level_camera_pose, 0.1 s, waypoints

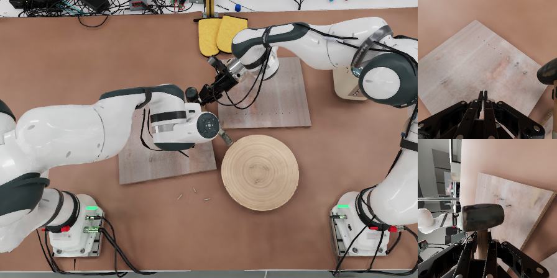R -66 912 491, -75 48 -46, 40 87 27, 25. L -146 936 377, -36 88 30, 62 -1 78, 6. Camera 1034, -3 93 35, 100 3 0
R484728373425548454540587527025 L463734344464588530562499578006

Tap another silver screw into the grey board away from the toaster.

R486727371426549455540587529000 L462726357489599506546500589000
